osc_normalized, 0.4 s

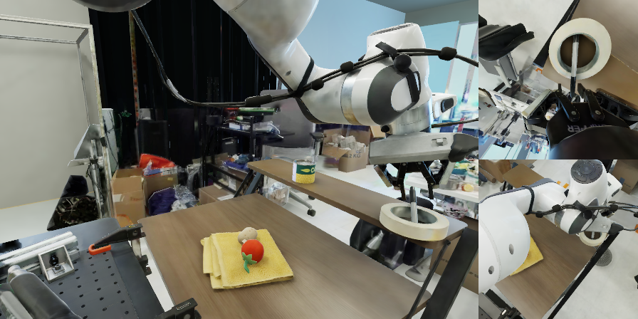R 864 -155 175, 42 -5 -91, -42 87 -25, 44. Camera 255 -410 391, 52 82 -25, 85 -53 0

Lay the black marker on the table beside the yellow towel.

[0.000, 0.002, 0.002, 0.000, 0.000, 0.000, 0.01]
